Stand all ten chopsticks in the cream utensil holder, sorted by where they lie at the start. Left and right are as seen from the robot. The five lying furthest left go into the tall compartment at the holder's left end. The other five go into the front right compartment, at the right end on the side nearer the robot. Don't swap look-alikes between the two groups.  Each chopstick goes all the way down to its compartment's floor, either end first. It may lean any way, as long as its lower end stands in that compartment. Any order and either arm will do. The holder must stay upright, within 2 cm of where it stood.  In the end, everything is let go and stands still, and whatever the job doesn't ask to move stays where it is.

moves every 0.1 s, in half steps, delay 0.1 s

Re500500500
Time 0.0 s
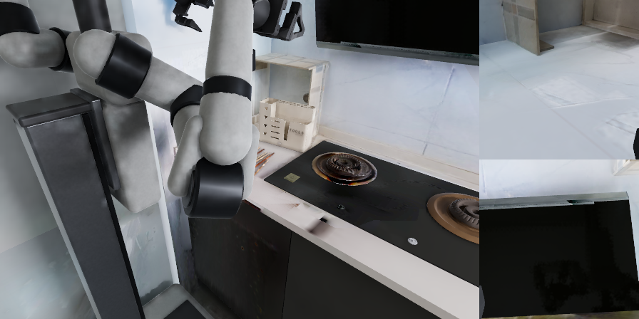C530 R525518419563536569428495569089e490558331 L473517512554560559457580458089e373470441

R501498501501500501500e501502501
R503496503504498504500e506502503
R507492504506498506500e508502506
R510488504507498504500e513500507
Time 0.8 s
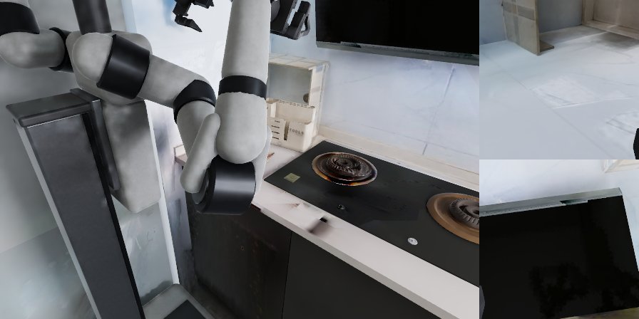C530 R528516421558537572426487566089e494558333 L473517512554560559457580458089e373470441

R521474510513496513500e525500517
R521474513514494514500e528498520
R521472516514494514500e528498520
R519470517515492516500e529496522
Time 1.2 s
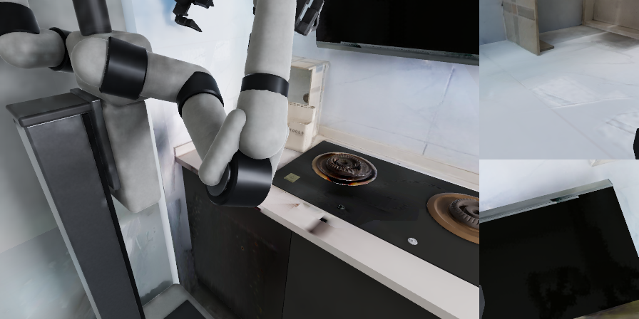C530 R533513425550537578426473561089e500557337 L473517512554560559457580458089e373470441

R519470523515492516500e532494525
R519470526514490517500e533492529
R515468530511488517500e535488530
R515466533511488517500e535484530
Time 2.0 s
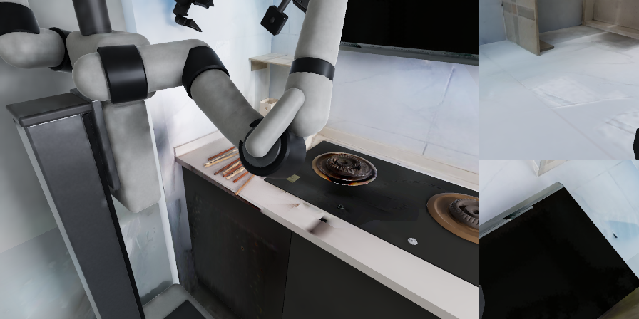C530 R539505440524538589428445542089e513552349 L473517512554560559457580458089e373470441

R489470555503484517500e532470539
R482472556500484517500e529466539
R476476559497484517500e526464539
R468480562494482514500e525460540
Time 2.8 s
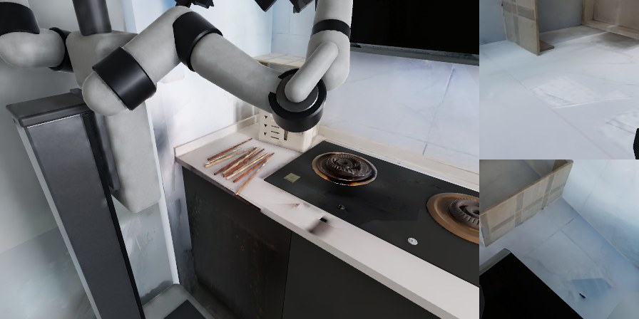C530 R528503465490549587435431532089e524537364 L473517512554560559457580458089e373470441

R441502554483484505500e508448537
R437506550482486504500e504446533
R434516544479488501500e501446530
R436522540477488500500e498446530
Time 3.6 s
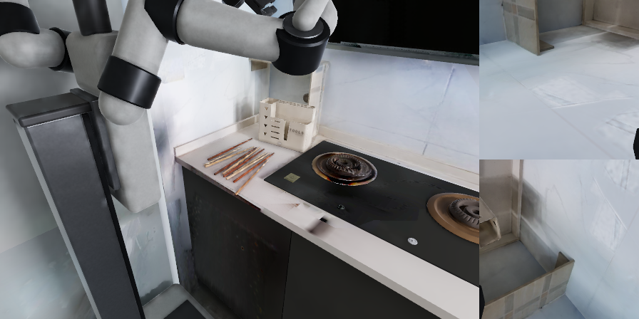C530 R504515482473573563432439541089e524518376 L473517512554560559457580458089e373470441

R456548506473496490500e484450521
R465548501475498488500e481452518
R470550495475500488500e480454514
R478552491473502487500e479456512
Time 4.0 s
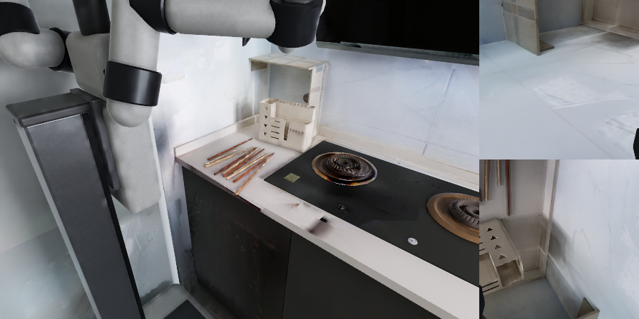C530 R495528483475586545428453551089e521509379 L473517512554560559457580458089e373470441

R483550486475502485500e477458511
R490548481478502485500e477460508
R496544479479504487500e477464505
R503542477480506486500e479468504
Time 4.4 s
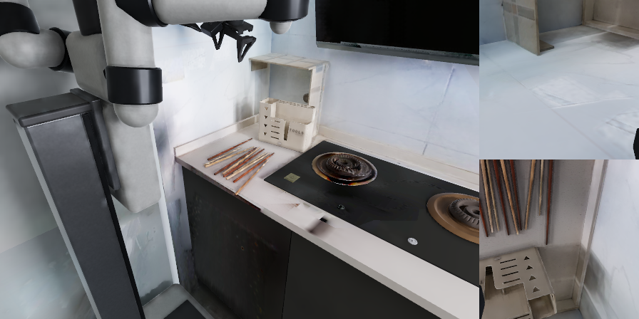C530 R492542478485595526425472560089e516500381 L473517512554560559457580458089e373470441

R506538477480506486500e479470504
R507534476483504486500e480472502
R509530478486504488500e482476501
R512524478487506490500e483478500
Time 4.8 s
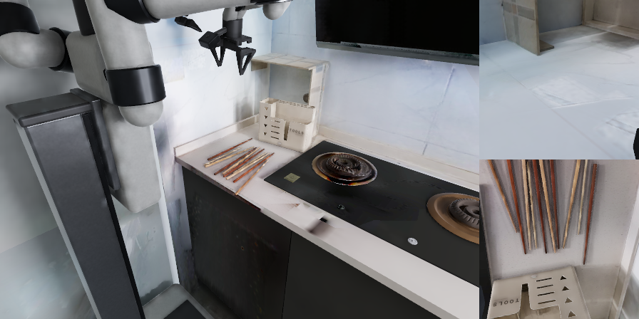C530 R493551472494599512426487566089e513494382 L473517512554560559457580458089e373470441

R513520482489506488500e484482501
R510514485492504491500e487484501
R507512487493502493500e490488501
R507508493494502494500e493492501
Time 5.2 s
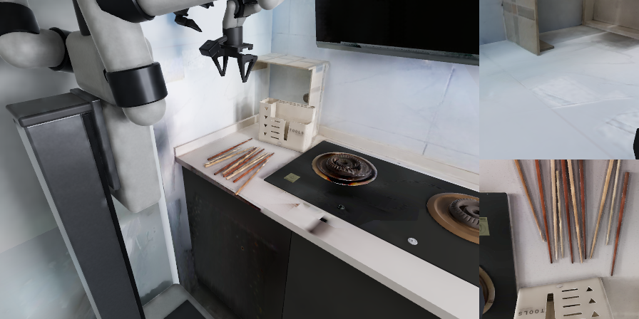C530 R496556467500600504427497569089e510491381 L473517512554560559457580458089e373470441

R503502497e496494501
Re497496500
hold
hold
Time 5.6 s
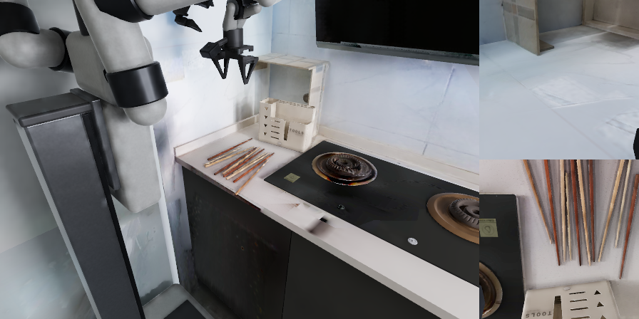C530 R496557466502600502427500569089e509490382 L473517512554560559457580458089e373470441

hold
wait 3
R511524506501498499460
R522548512501496499460
R534582515503492500460
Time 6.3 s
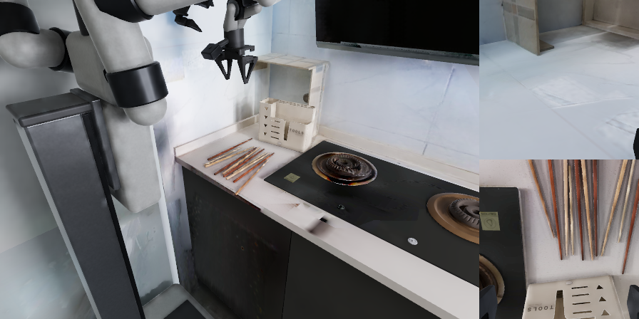C530 R499558468505600504427501569064e510491382 L473517512554560559457580458089e373470441

R541606516503488500461
R539616515501486501477
R535616516501486501493
R529616516504484501500
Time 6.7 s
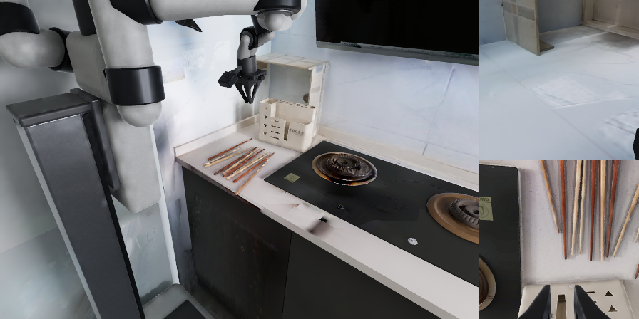C530 R509578472507599507423501564013e515502388 L473517512554560559457580458089e373470441

R528616515504484501500
R525618512503486500500
R522616515504486501500
R515618513504484501500
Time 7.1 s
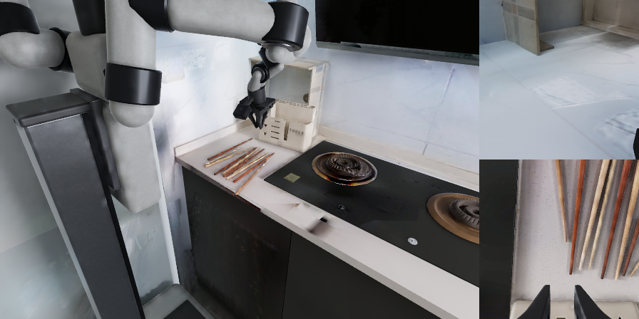C530 R516599474509599510418502557013e519514393 L473517512554560559457580458089e373470441

R514620509503486500500
R501602504500490503500
R494582503500496506500
R491554503
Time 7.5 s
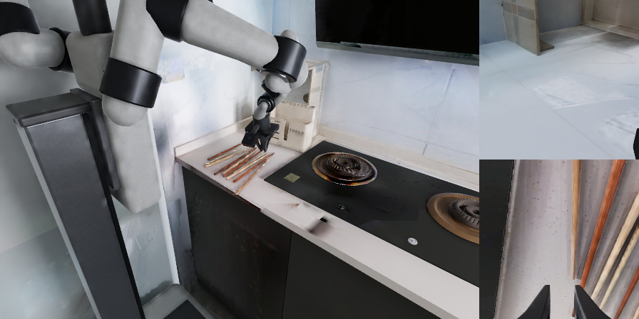C530 R521622476510599513413502550013e520529398 L473517512554560559457580458089e373470441

R492538500
R493518501
R493508501
R496502501
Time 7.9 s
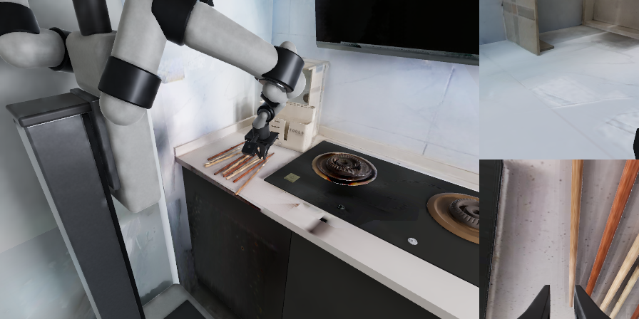C530 R521630476509599513413502549013e520534399 L473517512554560559457580458089e373470441

R496502501
R496502501
R496502501
hold
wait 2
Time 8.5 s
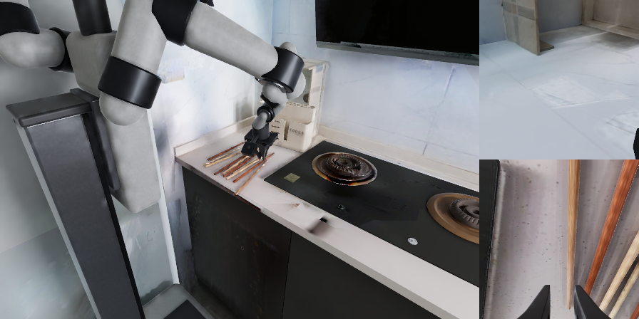C530 R520630476508599513413501549013e520534399 L473517512554560559457580458089e373470441

hold
R490516501
R483534503
R484540498
R490538493
R499526493
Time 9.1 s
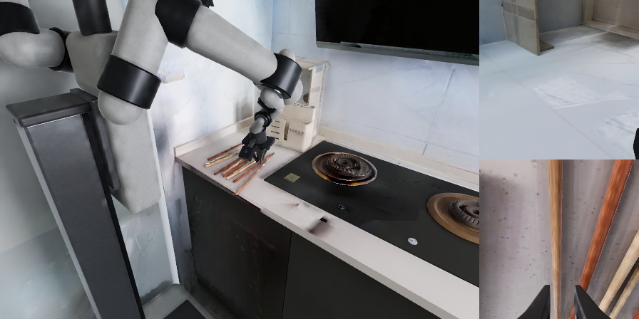C530 R518635477508599514413500549013e520538400 L473517512554560559457580458089e373470441

R500518494
R501508496
R501504496
R501502496
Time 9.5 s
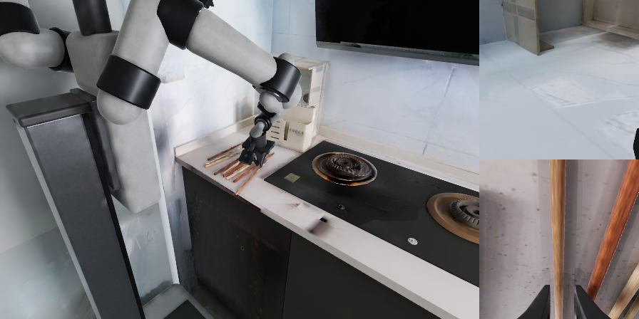C530 R518638477508599514413500549013e519539401 L473517512554560559457580458089e373470441

R501502496
R500502497
R500502497
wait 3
R501504499
R501510496
R500512497
R497512497
R497508500
R497508500
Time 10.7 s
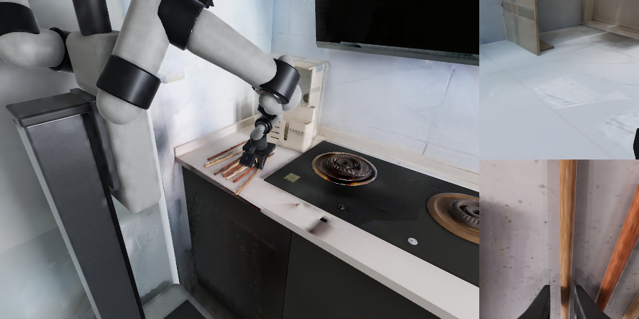C530 R519640476508599513413501549013e519540401 L473517512554560559457580458089e373470441

R497506500
R497504500
R497502500500498500486
R497500500500498500486
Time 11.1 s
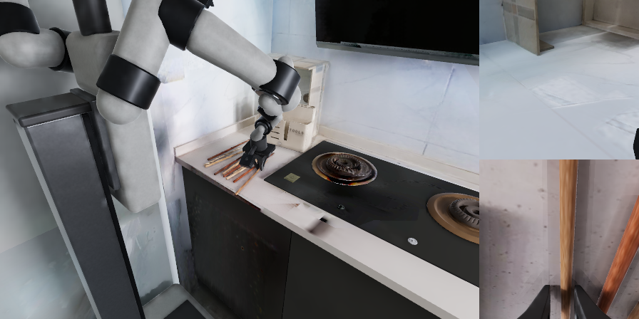C530 R519640476508599513413501549009e519541401 L473517512554560559457580458089e373470441

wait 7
R501488501
R503476503
R503448503506500497496
R507420507511502492496
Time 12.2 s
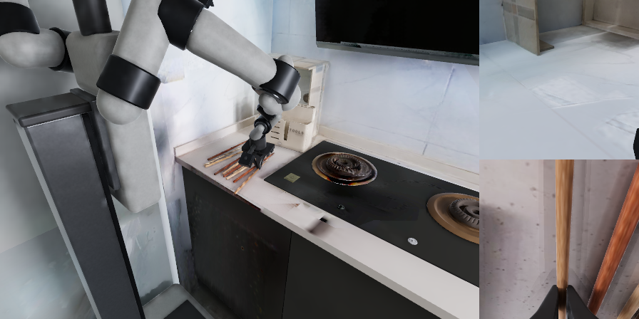C530 R518640476507599513412500548004e519540401 L473517512554560559457580458089e373470441

R527394513530506479496
R536380518544506471496
R545372523544506468496
R556370532543506470496
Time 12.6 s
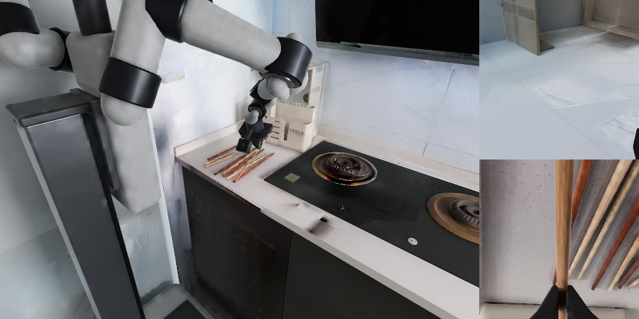C530 R518621480518593532412500548004e522529390 L473517512554560559457580458089e373470441

R561368546544506471496
R563372551543506472496
R565380559544504471496
R568380568547502471496
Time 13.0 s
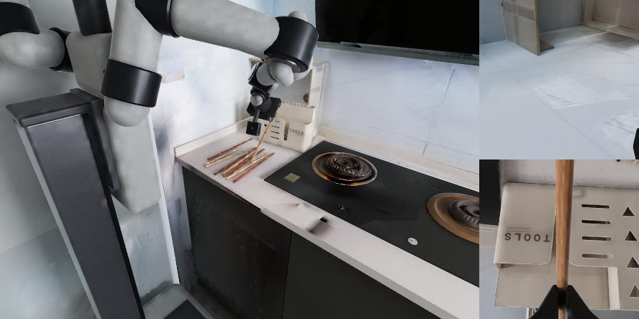C530 R530594490539570560414503552004e521520381 L473517512554560559457580458089e373470441

R571390571547504471496
R574398573547504471496
R578412575550504471496
R565426579549502473496
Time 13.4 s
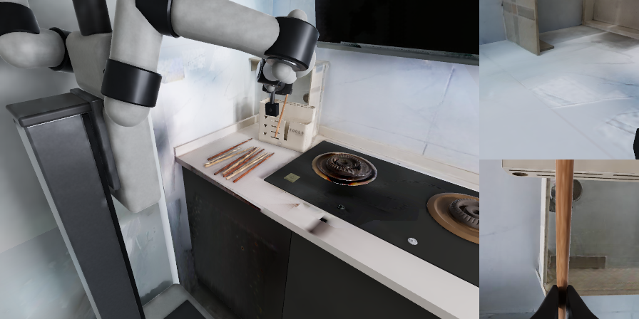C530 R546570504552535578416504555004e521521383 L473517512554560559457580458089e373470441

R558448569543502475496
R551458562541502477496
R535476544531502484496
R522492532523502489496
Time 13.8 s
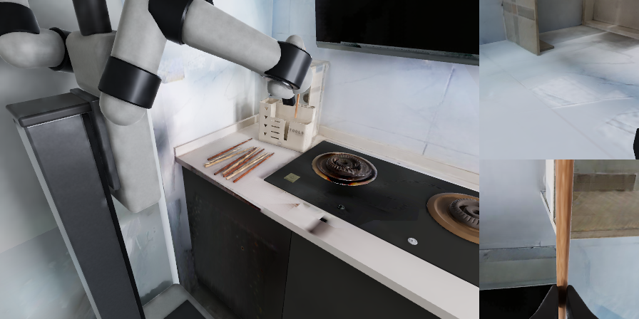C530 R557559517557502582418503556004e522531392 L473517512554560559457580458089e373470441

R508504517513500496496
R498514510
R497530503e493502518
R496542501e490504524
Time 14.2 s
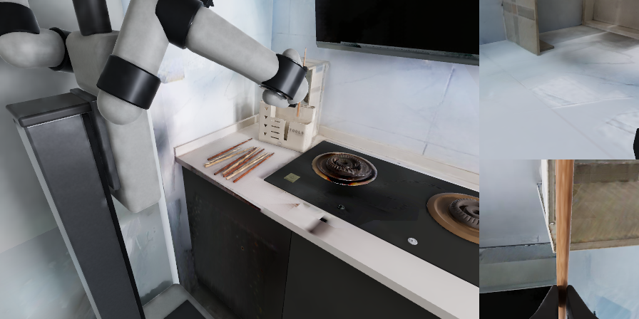C530 R559561521556492582418502557004e521537398 L473517512554560559457580458089e373470441

R497554503
R498552507
R498564507
R500568506e480530536
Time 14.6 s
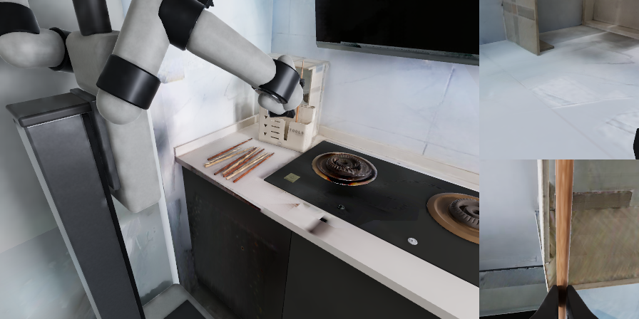C530 R558571521556492582418502557004e519540402 L473517512554560559457580458089e373470441

R506554503e480518536
R507542504
R510516504
R513514499
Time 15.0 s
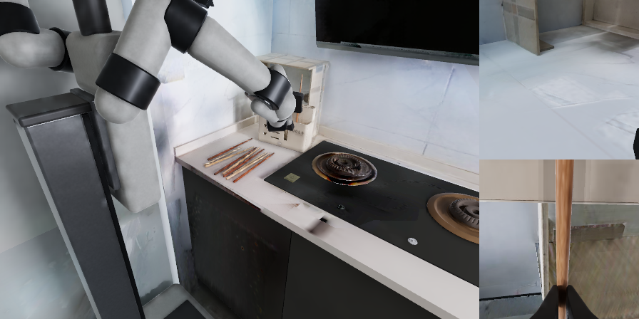C530 R558584522556492582417503556004e515546408 L473517512554560559457580458089e373470441

R509510497
R507500499e496494510
R503492500e496490510
R501492501
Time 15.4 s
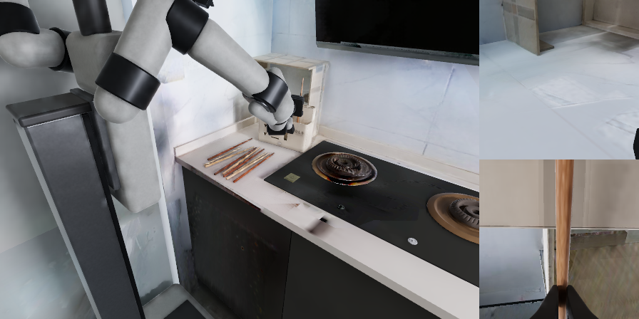C530 R559587522556492582418502557004e514548409 L473517512554560559457580458089e373470441

R507484502
R508488500
R506494500
R503496500
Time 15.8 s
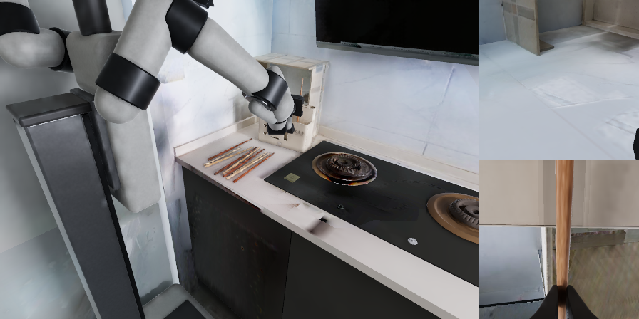C530 R559587522556492582418502556004e514547410 L473517512554560559457580458089e373470441

R503496500
hold
hold
hold
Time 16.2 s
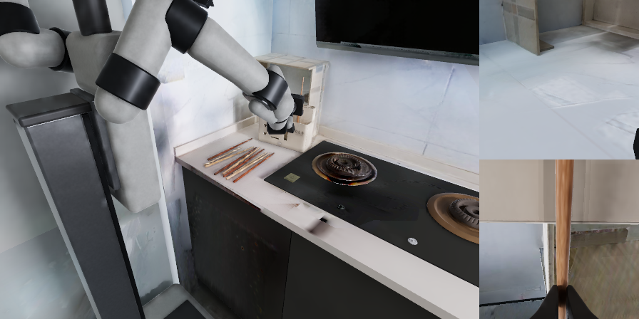C530 R560586522556492582418501557004e514547410 L473517512554560559457580458089e373470441

hold
R500500500500500500514
R500500500500500500512
R500502500500500500509
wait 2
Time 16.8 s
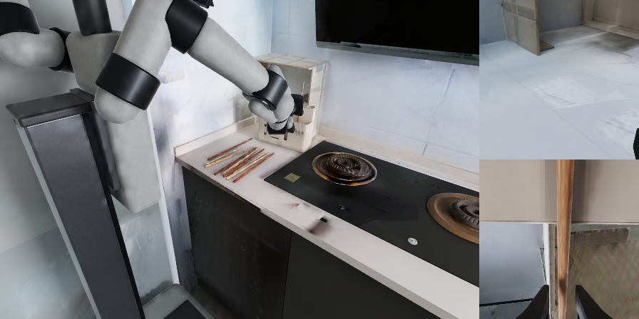C530 R560586522557492582418501557014e514547410 L473517512554560559457580458089e373470441

hold
R485500479497500503500
R470502460493500504500
R457504433477502514500
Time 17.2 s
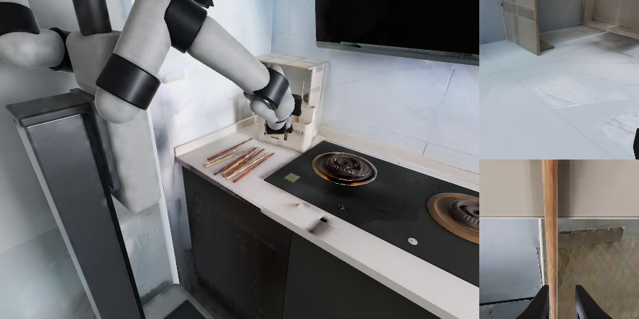C530 R556586521555494583417500556014e515544407 L473517512554560559457580458089e373470441

R462506412463506525500
R460510416457504528500
R462518429457504528500
R454538438456504529500
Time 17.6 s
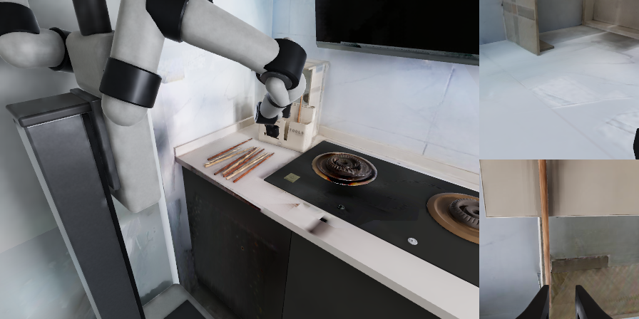C530 R545590506555525580418499557015e520529394 L473517512554560559457580458089e373470441

R449548447456502529500
R453550460457502528500
R454552467457502528500
R457556478456502529500
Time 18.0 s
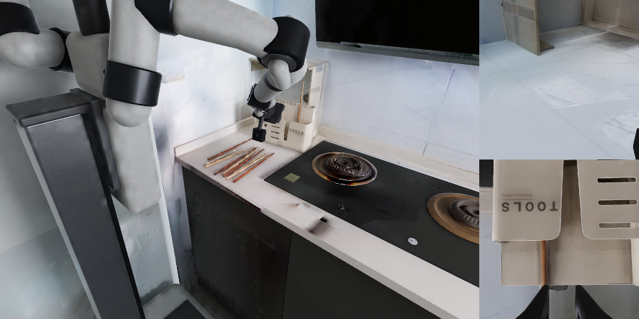C530 R536599497548556568419499558015e520521390 L473517512554560559457580458089e373470441

R458554485457500530500e494494539
R463558494458500529500
R469560494457500528500
R470564501457500530500
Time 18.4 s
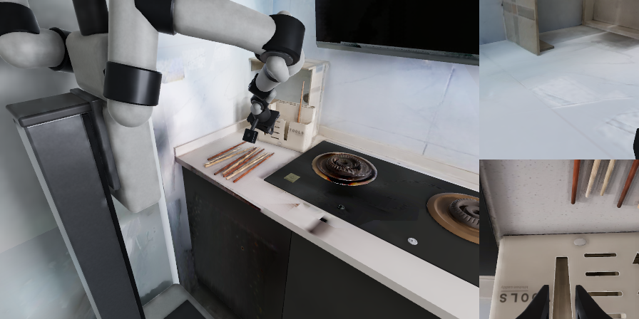C530 R528611492533583545420500560015e519520396 L473517512554560559457580458089e373470441

R470574498456500532500
R479566495464500526500
R482552498473498521500
R485542495484498512500
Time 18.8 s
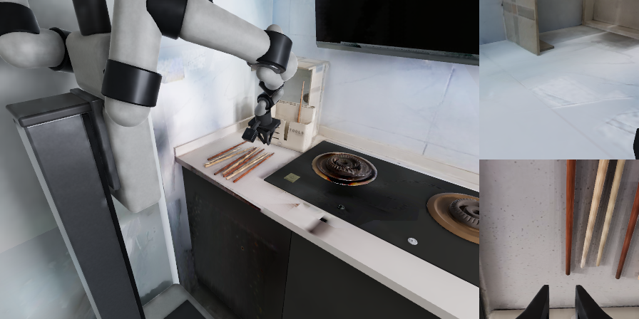C530 R525624492514598517421501561015e516528411 L473517512554560559457580458089e373470441

R485538495494498506500
R487524493
R494512494
R500504494
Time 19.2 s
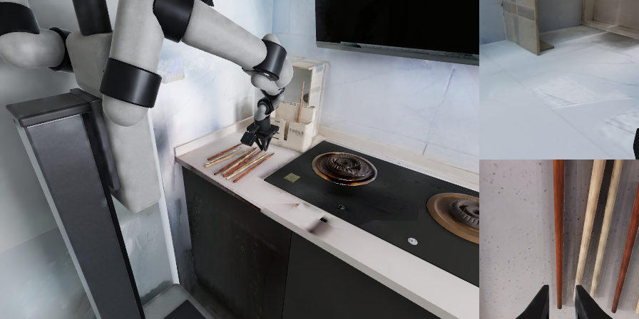C530 R523629492510599513421500561015e514532415 L473517512554560559457580458089e373470441

R501504496
R501504496
R501502496
hold
hold
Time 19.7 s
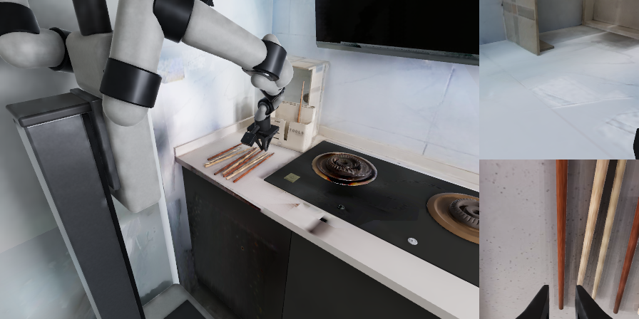C530 R523629491510599513421500561015e514532415 L473517512554560559457580458089e373470441

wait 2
R494522494
R490544493
R487554490
R490548493
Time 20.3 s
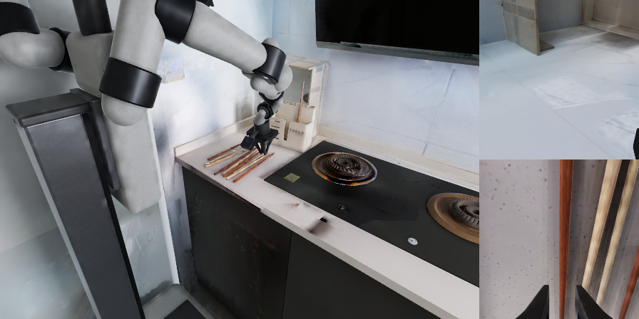C530 R522634490510599512420501560015e513535415 L473517512554560559457580458089e373470441

R497530500
R500520500
R500512503
R501508501
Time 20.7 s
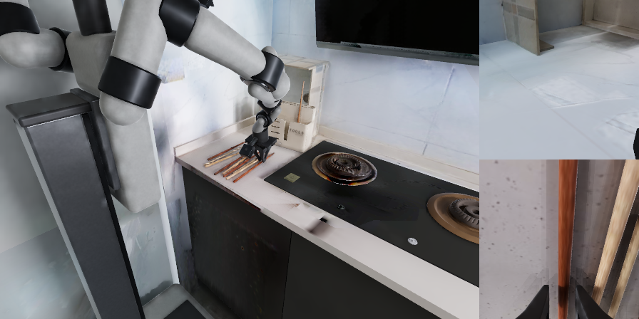C530 R521640489510599512420501560015e513538416 L473517512554560559457580458089e373470441

R500504503
R500504503
R500502503501502499485
R500502503501502499485
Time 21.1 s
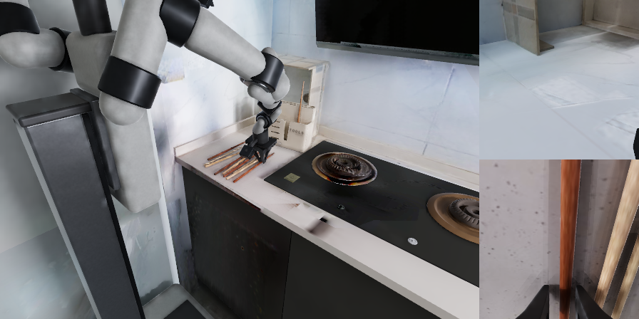C530 R522640489510599512420501560015e513539416 L473517512554560559457580458089e373470441

hold
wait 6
R503490503
R503478506
R504448507506502497496
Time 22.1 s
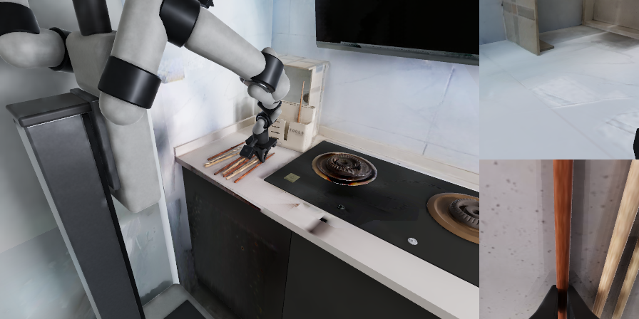C530 R521640489510599512420501560005e513538415 L473517512554560559457580458089e373470441

R507422507511500492496
R525396509526500478496
R535384511539502468496
R544372513542502465496
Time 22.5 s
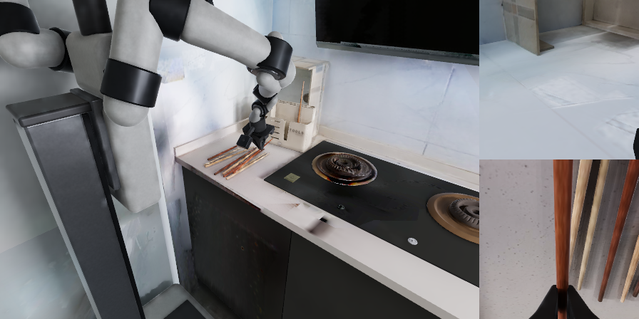C530 R520625492517595526420498559005e516529408 L473517512554560559457580458089e373470441

R556368518542502465496
R563366528542500465496
R563372531543500467496
R566378537544500468496
